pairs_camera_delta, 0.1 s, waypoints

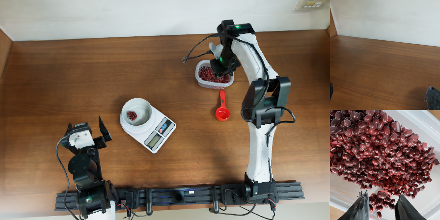R 228 -146 903, 0 38 92, 92 -35 15, 21. L -264 44 720, -29 -83 48, 96 -27 11, 95. Camera 864, 0 -39 -92

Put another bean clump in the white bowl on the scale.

R: position x=-32 y=-24 z=-42 rotation rx=+7.1 ry=+1.8 rz=+9.8 grip=-2 | L: position x=+0 y=+1 z=+0 rotation rx=+0.0 ry=-0.1 rz=+0.0
